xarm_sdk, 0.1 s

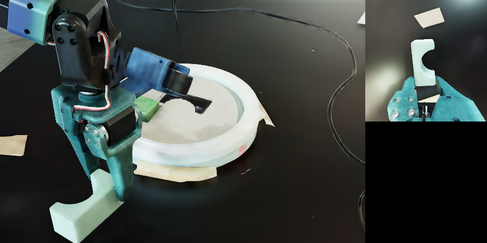R 202 -2 48, 0 -4 -100, -92 39 -1, 29. Camera 368 -316 373, -23 77 -60, 96 28 -2
arm.set_servo_cartesian([201.8, -2.2, 48.5, -179.2, -1.9, -112.9])
arm.set_gripper_position(209)

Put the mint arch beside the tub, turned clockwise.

arm.set_servo_cartesian([222.4, 5.1, 69.0, -176.6, 0.1, -127.6])
arm.set_gripper_position(90)
